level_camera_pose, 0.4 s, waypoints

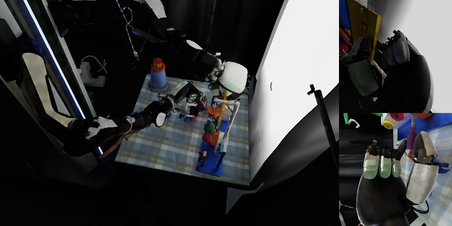R 132 736 588, 58 82 -1, -27 18 -94, 18, tips 50 99 67, 58 64 77, 27 85 -4, 45 78 -12, 57 81 -32. L 203 621 540, -1 94 -33, 98 -5 -18, 6, tips 38 -89 70, 39 -60 75, 18 -76 6, 34 -76 -8, 48 -75 -21. Camera 815, 0 79 61, 100 0 0
R533684397558582499473518406018t500500500i500500500m500500500r500500500l500500500 L551655385499594467598495482006t500500500i500500500m500500500r500500500l500500500

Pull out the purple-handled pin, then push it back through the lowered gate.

R531683395558581499473519406004 L551655385499594467598495482000
